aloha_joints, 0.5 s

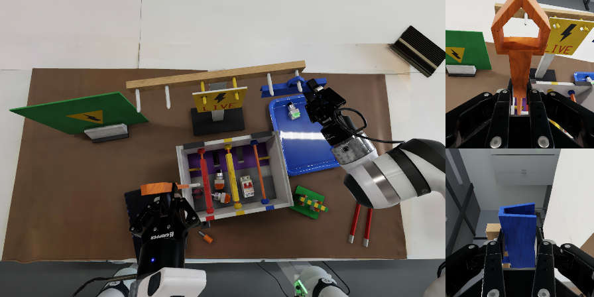R joints -6 -1 16 -121 144 145 -59, 698 -226 350, 86 51 -1, -1 0 -100, 37. L joints -1 -46 -39 -136 11 141 -55, 428 124 415, 80 9 -59, 17 -98 8, 20. Camera 454 18 866, 15 -2 -99, 0 -100 2
[-0.010, -0.800, -0.672, -2.369, 0.198, 2.452, -0.968, 0.23, -0.109, -0.026, 0.286, -2.111, 2.505, 2.525, -1.029, 0.42]

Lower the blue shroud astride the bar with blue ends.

[-0.010, -0.800, -0.672, -2.369, 0.198, 2.452, -0.968, 0.00, -0.112, -0.122, 0.275, -2.205, 2.487, 2.504, -0.992, 0.00]
